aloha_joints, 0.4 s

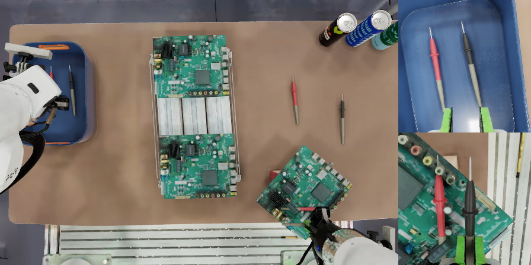R joints -17 -65 41 -161 36 101 86, 248 -276 143, 0 -2 -100, -100 1 0, 10. L joints -12 -3 4 -129 14 138 -9, 570 363 149, 25 13 -96, -11 -98 -16, 25. Camera 455 0 846, 4 -1 -100, -1 -100 1
[-0.202, -0.052, 0.068, -2.245, 0.240, 2.416, -0.160, 0.29, -0.300, -1.132, 0.712, -2.811, 0.636, 1.759, 1.502, 0.12]

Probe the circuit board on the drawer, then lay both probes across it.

[-0.164, 0.010, 0.107, -2.188, 0.265, 2.431, -0.200, 0.28, -0.302, -1.135, 0.761, -2.840, 0.684, 1.795, 1.496, 0.00]
